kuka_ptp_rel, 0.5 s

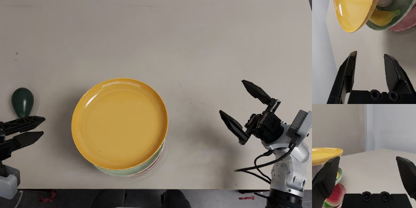R joints -5 -41 -12 9 61 -1 69, 294 -192 218, 54 77 35, 82 -57 -2, 81. L joints 30 73 47 -16 -18 -42 -66, 213 196 210, 54 -64 -55, -45 34 -83, 38. Camera 89 -42 685, 37 2 -93, 6 -100 0

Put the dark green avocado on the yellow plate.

R: GRIP(82.2)
L: PTP_REL {A1 -5.98, A2 -3.41, A3 -17.11, A4 -5.32, A5 4.27, A6 34.43, A7 22.35}
L: GRIP(63.4)
